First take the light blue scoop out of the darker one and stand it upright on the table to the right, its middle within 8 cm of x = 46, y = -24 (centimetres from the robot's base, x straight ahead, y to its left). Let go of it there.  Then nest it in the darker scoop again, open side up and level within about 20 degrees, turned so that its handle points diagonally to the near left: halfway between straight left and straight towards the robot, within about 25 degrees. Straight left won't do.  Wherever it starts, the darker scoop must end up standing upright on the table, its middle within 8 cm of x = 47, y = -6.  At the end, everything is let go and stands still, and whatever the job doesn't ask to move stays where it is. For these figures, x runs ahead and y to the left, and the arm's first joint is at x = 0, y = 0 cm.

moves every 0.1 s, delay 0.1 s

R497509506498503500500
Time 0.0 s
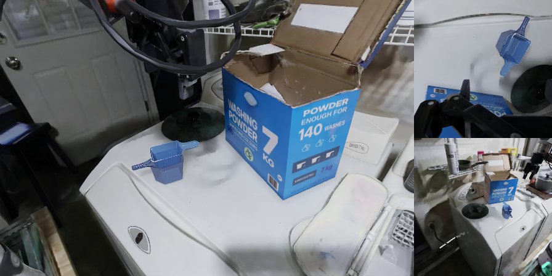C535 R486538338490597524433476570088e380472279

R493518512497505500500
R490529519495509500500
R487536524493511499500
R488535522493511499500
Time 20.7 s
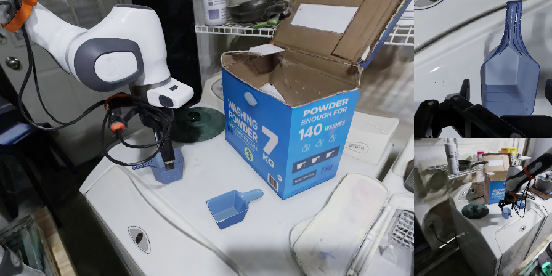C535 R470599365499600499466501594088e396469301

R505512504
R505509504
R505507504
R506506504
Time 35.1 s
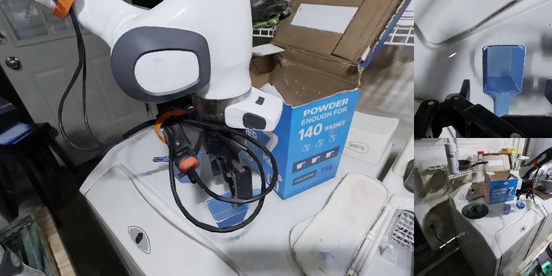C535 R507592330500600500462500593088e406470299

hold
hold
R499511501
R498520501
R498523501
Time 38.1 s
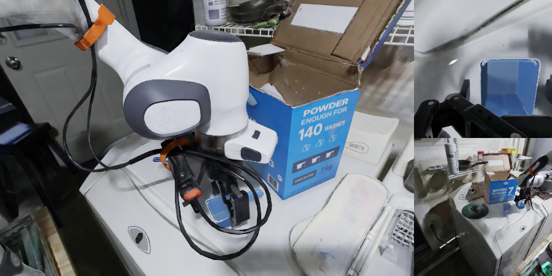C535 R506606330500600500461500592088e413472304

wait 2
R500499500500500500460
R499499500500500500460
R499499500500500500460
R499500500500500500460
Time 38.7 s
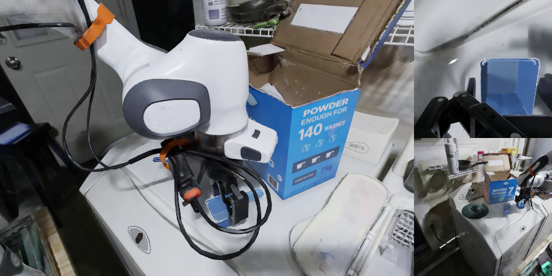C535 R506606330500600500461500592071e413472304

R500500500500500500460
R500500500500500500460
R500501500500500501460
R500500500500500501460
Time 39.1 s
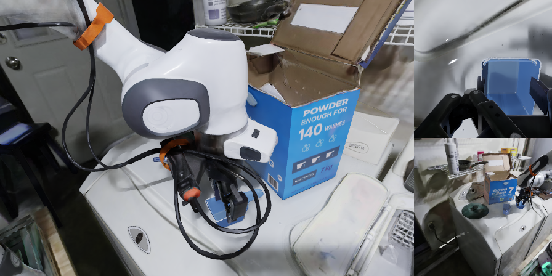C535 R506606330500600500461500592057e413472304

R500500500500500501460
hold
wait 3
R500494499499494500490
R500488499499490500490
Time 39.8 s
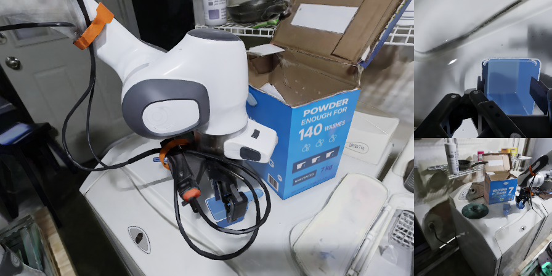C535 R506606330500600501461499592057e412472303

R500482499499483500490
R500478499499477501490
R500477498499474501490
R500476498498472501490
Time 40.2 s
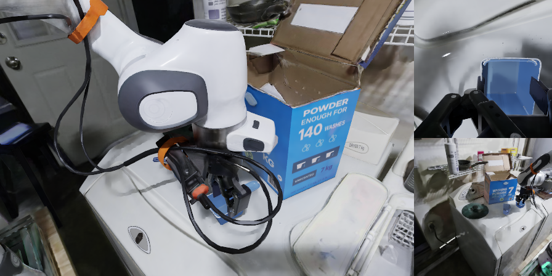C535 R505602331500600502446499584057e410471302

R500477499498472500490
R500478500498471500490
R499479501497471500490
R499479502497471500490
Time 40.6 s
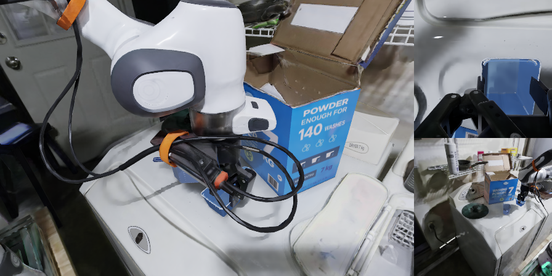C535 R505596332500600503424498565057e407470300

R498480503497471500490
R498481505497471500490
R497483506497471500490
R496484507497472500490
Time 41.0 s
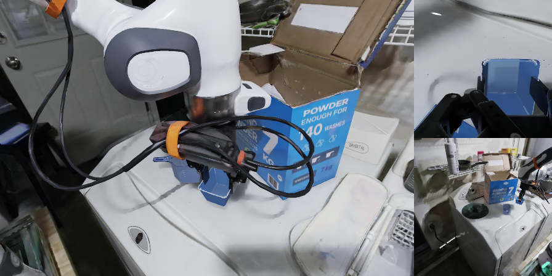C535 R503591334500600503408499540057e403470299

R496486508497472500490
R496487508497472500490
R496488509497471499490
R495490510497471499490
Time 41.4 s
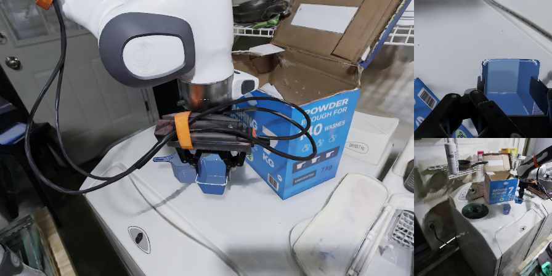C535 R500588338499600503401499512057e401469298

R495491510497471499490
R494493511497471500490
R493494511497471500490
R493495511497472499490
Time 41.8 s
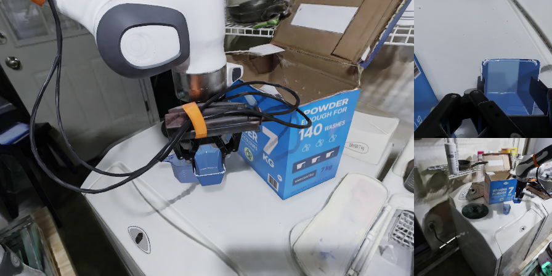C535 R498587343499600503402500483057e400469297

R493496511497472499490
R493496510497472499490
R492497510497471499490
R492498510497471499490
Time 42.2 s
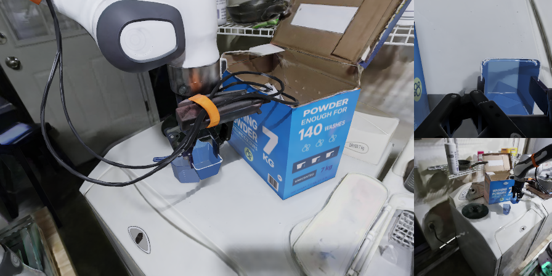C535 R495586348499600502411500455057e400469297

R491498511498471499490
R491498511498471499490
R491498510498472499490
R491498510498472499490
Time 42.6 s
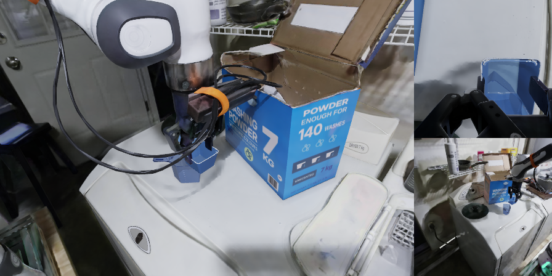C535 R492586353499600502428501431057e400469297

R491498511498472499490
R491499511498471499490
R491499511498471499490
R491499511498472499490
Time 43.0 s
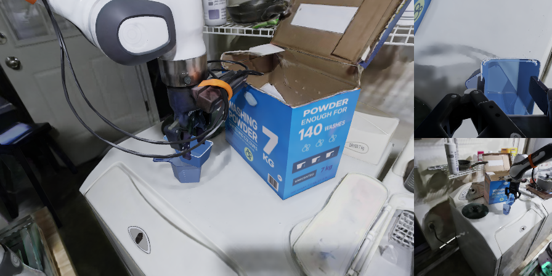C535 R489586357499600502451501413057e399469298

R494499506498480499490
R495499505498482499490
R496499504498483499490
R496499504498483499490
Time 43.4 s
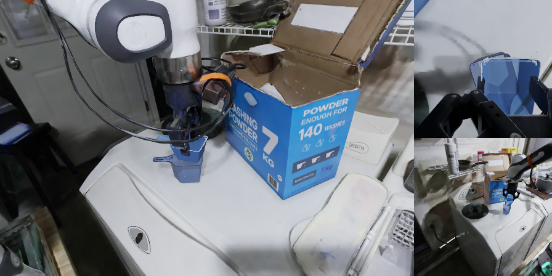C535 R487586361499600502472501404057e400469298

R497499502498487499490
R497499502498488499490
R497499502498488499490
R497499503498486499490
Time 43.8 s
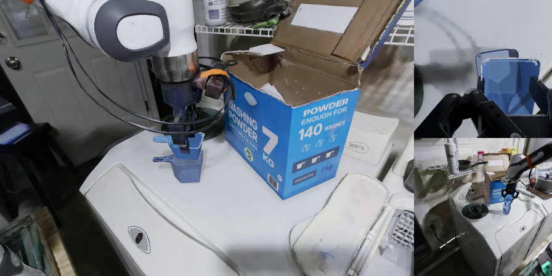C535 R486586363499600502486501401057e400469298

R497499503498487499490
R498499501498491499490
R500499498498495499490
R501499496498498499490
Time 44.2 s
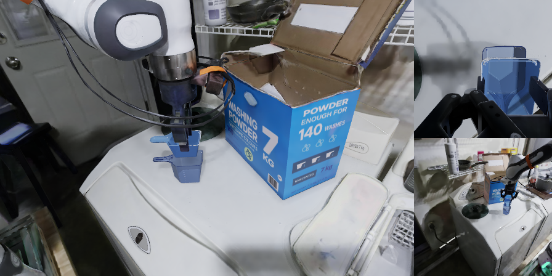C535 R484586365499600501497501400057e400469298

R502499496
R502499496
R502499496
R502499496
R502499496
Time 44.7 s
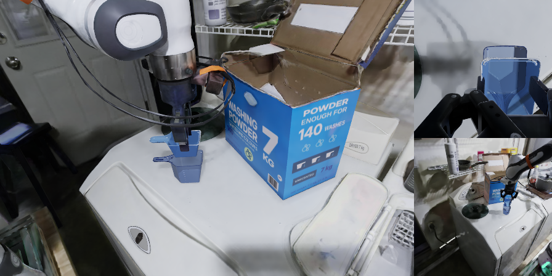C535 R484586365499600501498501400057e400469298

R501499496
R501499497
R500499498
R500499498
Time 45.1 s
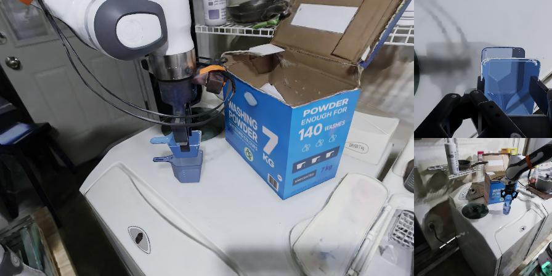C535 R485586365500600500499500400057e399469298

R500499498
R500499498
R500499498
R500499498
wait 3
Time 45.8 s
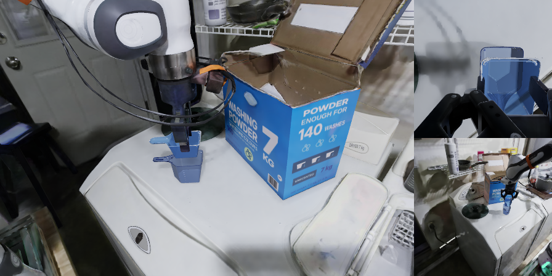C535 R484586364500600500499500400057e399469298

hold
hold
hold
hold
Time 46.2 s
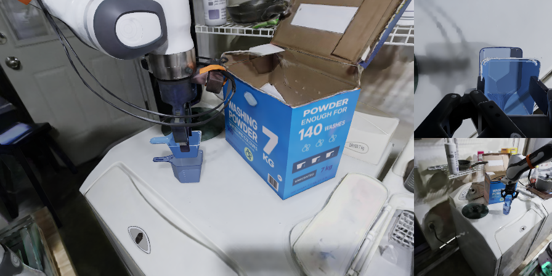C535 R485586364500600500498500400057e399469298

hold
R500503501
R501506501
R501509501
R502511501
R503513502
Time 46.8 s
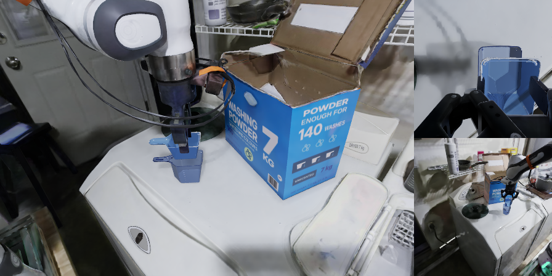C535 R484586363499600499498499400057e399469298

R505513503
R506514504
R507515504
R507516504
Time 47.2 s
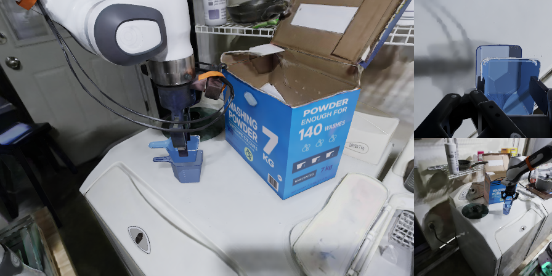C535 R483589363499600499498499400057e400469299

R506516504
R506515504
R505518504
R505520504
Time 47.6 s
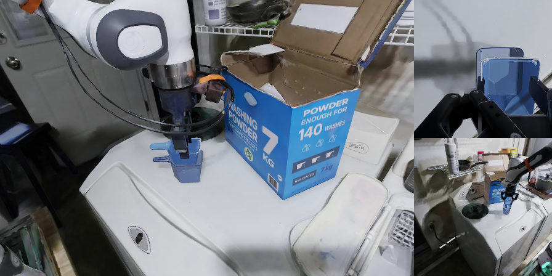C535 R484590363499600499498499400057e401469299

R504523504
R503522504
R503518504
R505511505
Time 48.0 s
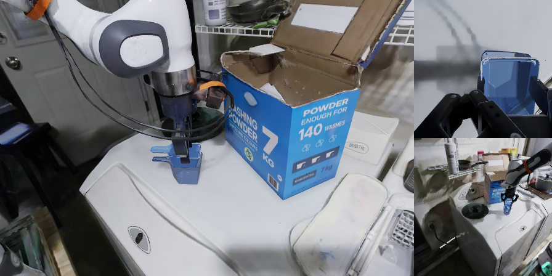C535 R484594363499600498498498400057e402469301

R505506506
R505504506
R505504506
R505504506
R505504506
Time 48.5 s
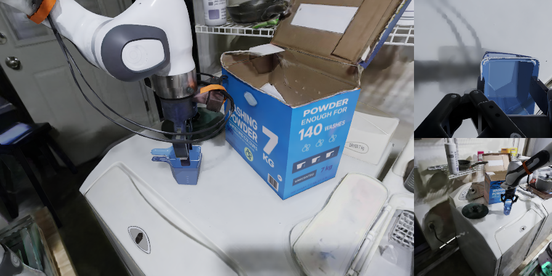C535 R484595363499600498498498400057e403470302

R504504505
R502503504
R501502503
R501501502
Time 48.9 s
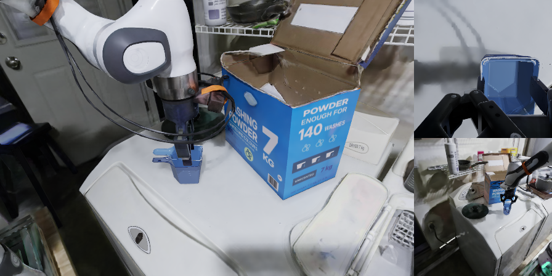C535 R485596364500600499497499400057e403470303

hold
hold
R500499502
R500499502
R501499501
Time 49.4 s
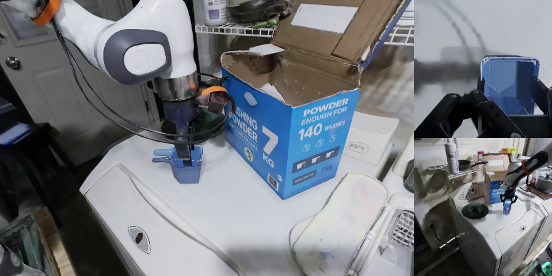C535 R485596364500600499497499400057e403470303

R501499501
hold
R500499502
R500499502
R500499502
R500499502
R500499502
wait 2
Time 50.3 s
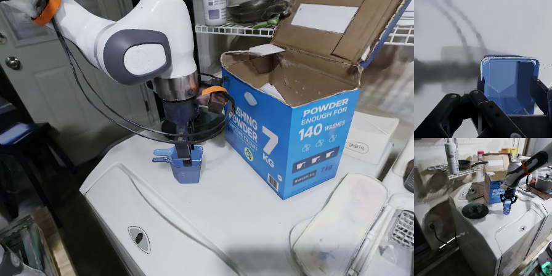C535 R485596364500600500498500400057e403470303

hold
hold
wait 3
R500500499500500500531
R500500499500500500531
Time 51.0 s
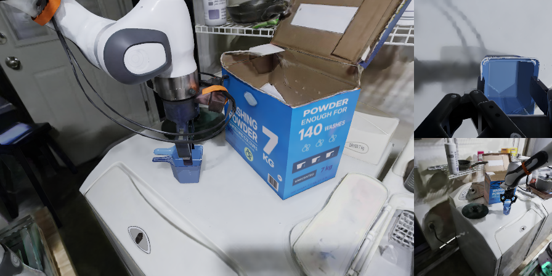C535 R485596364500600500498500400057e403470303

R500500499500500500531
R500500500500500500524
R500500500500500500516
R500500500500500500507
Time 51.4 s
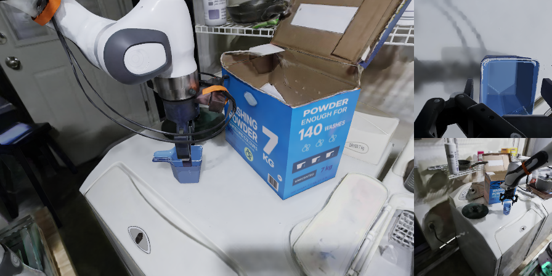C535 R485596364500600500498500400085e403470303

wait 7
R500489500
R500478500
R499465499
R497455498
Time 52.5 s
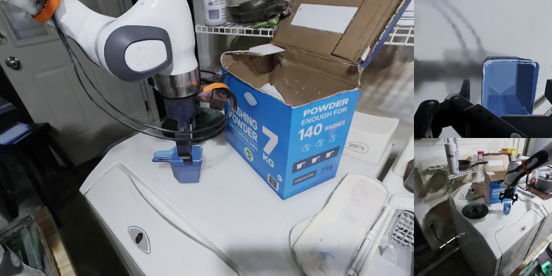C535 R486594365500600500498500400088e403470302

R495453497
R494454496
R494462495
R494469494
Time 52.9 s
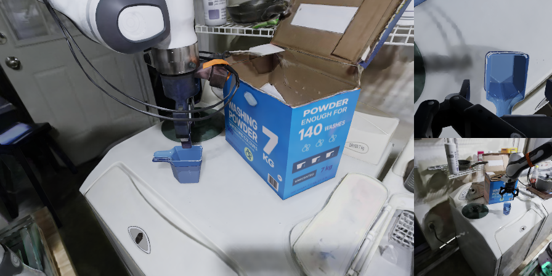C535 R486582365500600502498502400088e399469298

R495481494
R495489494497500500500
R496495494496500500500
R496497495496501500500
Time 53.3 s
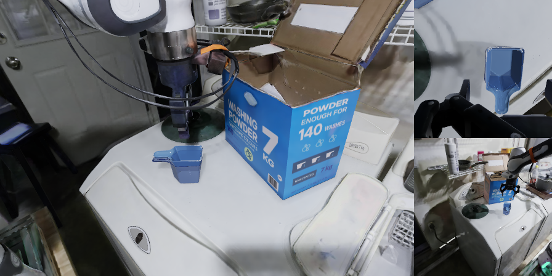C535 R486576365499600503498503400088e397469295

R497497495497501499500
R498497495497501499500
R498497495497501499500
R498497495497501499500
R498497495497501499500
R498497495497501499500
R498497495497501499500
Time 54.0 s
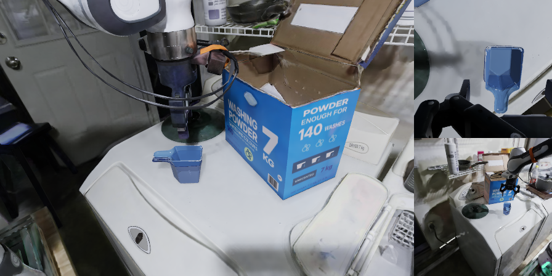C535 R486576365499600502499502400088e397469295

R498497496
R499497497
R499497497
R499498497
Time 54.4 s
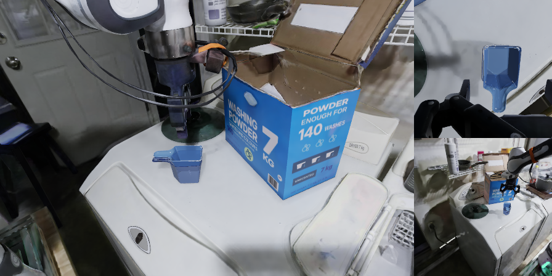C535 R485576365500600500499500400088e397469295

R500498498
R500499498
R500499498
R500499498
R500499498
R500499498
R500499498
R500499498
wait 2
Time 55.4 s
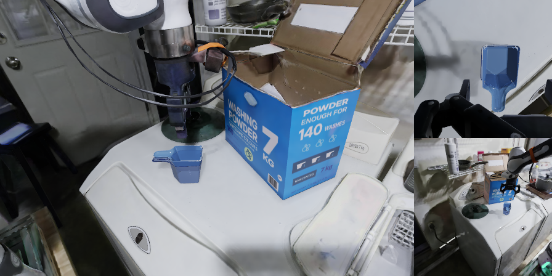C535 R485576364500600500498500400088e397469295

hold
hold
hold
hold
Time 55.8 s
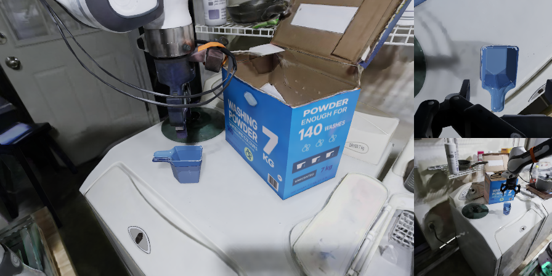C535 R485575364500600500498500400088e396469295

hold
hold
hold
hold
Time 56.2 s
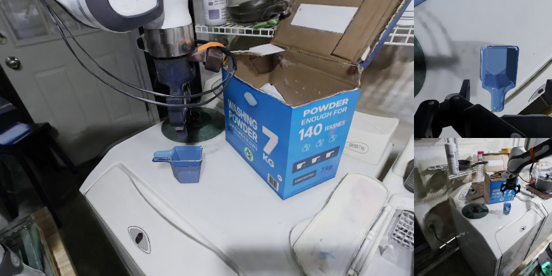C535 R485575364500600500498500400088e396469295

hold
hold
hold
hold
